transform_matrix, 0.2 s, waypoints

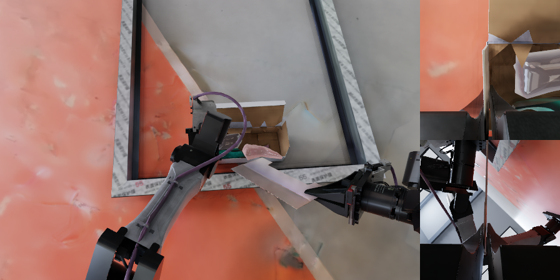R 351 -192 212, 39 76 -52, -72 -10 -69, 2. L 513 33 30, 60 3 -80, 6 -100 0, 2. Camera 222 16 810, 38 0 -93, 0 -100 0
right matrix: 0.575 -0.720 0.387 0.351 -0.640 -0.102 0.762 -0.192 -0.509 -0.686 -0.520 0.212; gripper: 0.002
left matrix: 0.796 0.059 0.602 0.513 0.050 -0.998 0.032 0.033 0.603 0.005 -0.798 0.030; gripper: 0.002

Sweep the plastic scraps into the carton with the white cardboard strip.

right matrix: 0.568 -0.743 0.354 0.360 -0.610 -0.090 0.788 -0.183 -0.553 -0.663 -0.504 0.201; gripper: 0.000
left matrix: 0.802 0.057 0.595 0.509 0.051 -0.998 0.027 0.043 0.595 0.008 -0.803 0.032; gripper: 0.001
